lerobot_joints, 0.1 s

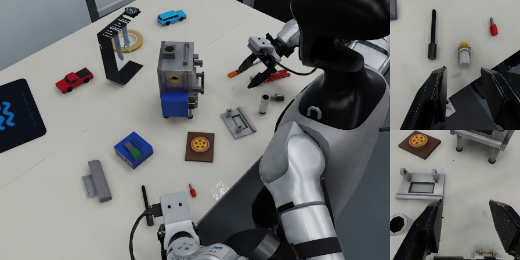R joints -18 -77 23 -6 46 10 48, 262 -166 74, 31 72 -62, 91 -40 -1, 54. L joints 55 46 40 -30 -30 15 -47, 126 267 57, 57 -38 -73, -58 -81 -3, 38. Camera -78 437 711, 40 -46 -79, -75 -66 0
{"right_j1.pos": -17.6, "right_j2.pos": -76.8, "right_j3.pos": 22.9, "right_j4.pos": -5.6, "right_j5.pos": 46.1, "right_j6.pos": 9.6, "right_j7.pos": 48.4, "right_grip.pos": 68, "left_j1.pos": 54.9, "left_j2.pos": 46.5, "left_j3.pos": 40.1, "left_j4.pos": -30.4, "left_j5.pos": -30.2, "left_j6.pos": 15.0, "left_j7.pos": -46.6, "left_grip.pos": 47}

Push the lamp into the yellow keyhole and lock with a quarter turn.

{"right_j1.pos": -14.9, "right_j2.pos": -78.2, "right_j3.pos": 20.5, "right_j4.pos": 6.0, "right_j5.pos": 45.2, "right_j6.pos": 1.1, "right_j7.pos": 56.2, "right_grip.pos": 69, "left_j1.pos": 56.1, "left_j2.pos": 46.0, "left_j3.pos": 39.9, "left_j4.pos": -30.6, "left_j5.pos": -30.2, "left_j6.pos": 15.1, "left_j7.pos": -46.7, "left_grip.pos": 47}
